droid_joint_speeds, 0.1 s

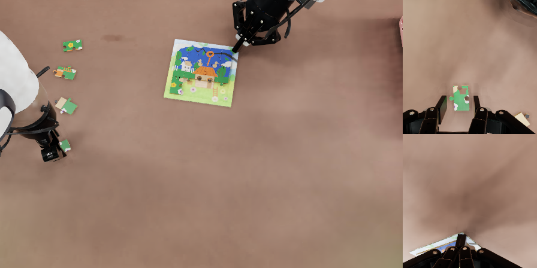R joints 12 47 19 -96 27 131 50, 501 -103 18, -35 44 -83, -69 -72 -10, 0. L joints -89 7 39 -159 -25 160 -141, 257 267 28, -7 -1 -100, 91 42 -7, 42. Camera -4 -24 866, 33 0 -94, 3 -100 1

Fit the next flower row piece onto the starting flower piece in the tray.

[0.00, 0.00, 0.00, 0.00, 0.00, 0.00, 0.00, 0.99, 0.02, 0.01, -0.04, -0.02, -0.18, 0.06, 0.13, 0.53]
